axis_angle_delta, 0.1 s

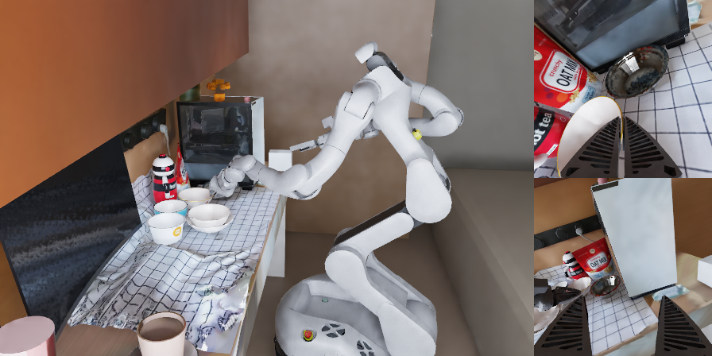R 342 -253 229, 93 3 -37, -8 -96 -28, 119. L 644 8 67, 58 -54 -61, -81 -28 -52, 5. Base. Camera -196 1767 850, 30 -89 -34, -95 -32 0

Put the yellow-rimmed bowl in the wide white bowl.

right position: 0.0 0.0 0.0
left position: 0.2 -0.1 0.1; rotation: -0.03 -1.00 -0.06 0.3; gripper: 0.0
base: 0.0 0.0 0.0
